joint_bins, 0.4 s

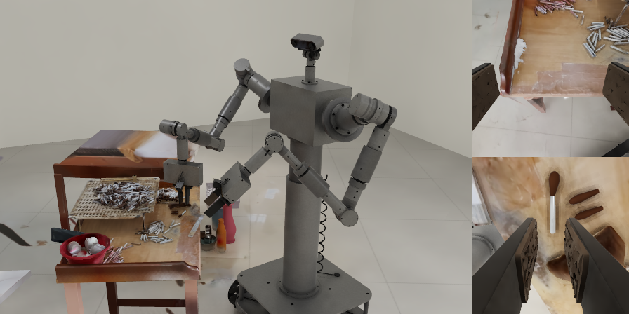R joints 147 -110 -85 -69 7 117 -13, 546 -108 58, 1 -1 -100, 66 -75 1, 19. L joints 59 108 -82 -114 -5 90 -8, 607 228 187, 63 -32 -71, -45 -89 -1, 78. Torso joints 167. Base. Camera 1255 1476 872, -48 -81 -34, -86 51 0

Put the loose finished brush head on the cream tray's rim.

124 128 127 131 128 122 127 62 128 128 128 128 128 128 128 255 128 128 128 128
